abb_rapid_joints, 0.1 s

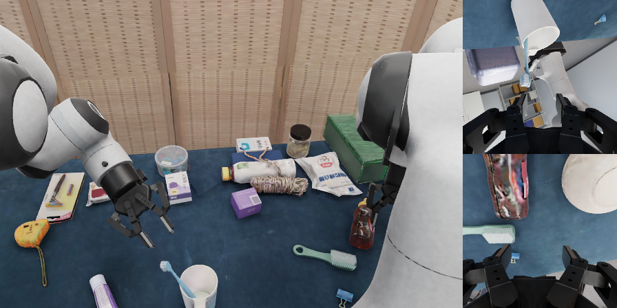R joints -7 19 -19 -121 4 113 -52, 405 -450 119, -43 16 -89, -36 -93 0, 65. L joints -7 12 7 -129 -38 81 -47, 322 89 224, -70 -60 -40, 49 -80 35, 38. Camera -152 -30 850, 75 -4 -66, -5 -100 1
T_ROB_R: MoveAbsJ [-7.0,19.2,-19.0,-121.5,3.6,112.6,-52.4], vmax, fine, tool0;
T_ROB_R: g_MoveTo 65.5;
T_ROB_L: MoveAbsJ [-7.4,11.7,7.2,-129.0,-38.1,81.5,-46.6], vmax, fine, tool0;
T_ROB_L: g_MoveTo 38.2;

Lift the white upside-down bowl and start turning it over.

T_ROB_R: MoveAbsJ [-11.0,25.2,-19.9,-113.5,3.8,108.8,-57.8], vmax, fine, tool0;
T_ROB_R: g_MoveTo 65.8;
T_ROB_L: g_MoveTo 37.7;
